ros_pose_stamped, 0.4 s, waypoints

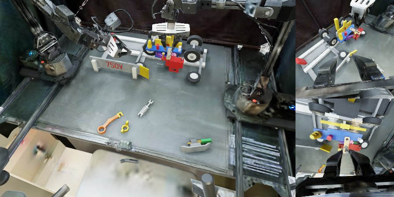R 109 -81 168, 7 -1 -100, 19 -98 2, 21. L 50 96 181, 58 -59 -57, -71 -71 0, 45. Camera -563 -161 708, 57 15 -81, 25 -97 -1
right_pose: {position: {x: 0.1093, y: -0.0812, z: 0.1679}, orientation: {x: 0.995, y: 0.095, z: 0.035, w: 0.008}}
right_gripper: {position: 0.0206}
left_pose: {position: {x: 0.0496, y: 0.0957, z: 0.1811}, orientation: {x: 0.817, y: -0.339, z: 0.429, w: 0.180}}
left_gripper: {position: 0.0448}

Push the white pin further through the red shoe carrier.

right_pose: {position: {x: 0.1070, y: -0.0837, z: 0.1660}, orientation: {x: 0.995, y: 0.097, z: 0.034, w: 0.011}}
right_gripper: {position: 0.0173}
left_pose: {position: {x: 0.0499, y: 0.0960, z: 0.1810}, orientation: {x: 0.817, y: -0.340, z: 0.429, w: 0.179}}
left_gripper: {position: 0.0447}
